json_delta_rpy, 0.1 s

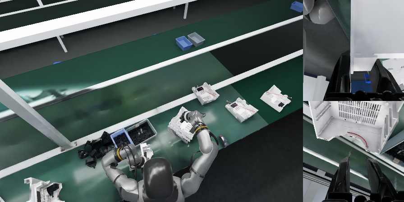R 401 -184 227, 50 25 -83, -73 63 -26, 21. L 147 31 155, 2 -51 -86, 100 7 -1, 19. Camera -104 32 1154, 57 -3 -82, -8 -100 -2

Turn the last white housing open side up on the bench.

{"right": {"grip": 0.27}, "left": {"grip": 0.47}}
